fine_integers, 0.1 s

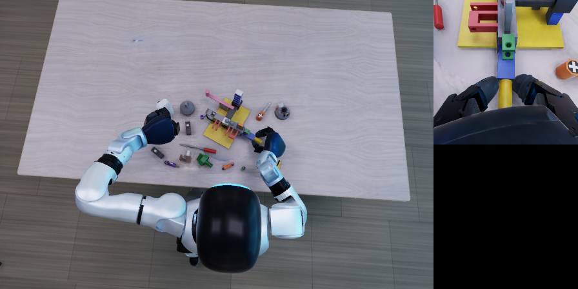R 281 -116 34, 34 58 -74, 88 -47 3, 16, tips -16 79 126, -15 101 124, -51 51 53. L 295 213 187, 71 17 -68, 4 -98 -20, 27, tips 3 65 126, 3 99 132, 43 43 56. Camera 31 27 996, 23 1 -97, 3 -100 0
28132,-11613,3414,-22604,-13705,-8952,1551,-1572,7913,12552,-1458,10132,12410,-5128,5091,5343,29538,21268,18735,-27083,677,-11376,2675,257,6533,12628,339,9900,13168,4274,4253,5636

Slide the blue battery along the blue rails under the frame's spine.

28221,-11256,3461,-22534,-13709,-8954,0,-1573,7922,12545,-1461,10141,12412,-5127,5091,5340,29543,21280,18727,-27083,688,-11360,3201,249,6562,12623,322,9826,13146,4274,4254,5634
